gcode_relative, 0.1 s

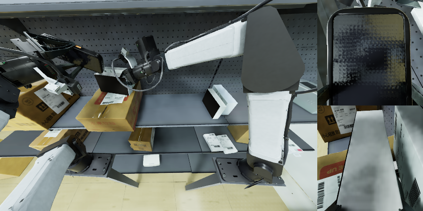R 320 202 206, 12 91 -39, 97 -19 -14, 40. L 216 279 337, 84 -54 4, 29 40 -87, 71. Camera -79 3 417, 71 4 -70, 4 -100 -2

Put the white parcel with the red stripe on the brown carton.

T1 G91 G1 X-0.1 Y-0.3 Z0.1 A0.0 B0.0 C0.0 S23.0
T2 G91 G1 X0.0 Y0.0 Z0.0 A0.0 B0.0 C0.0 S49.6
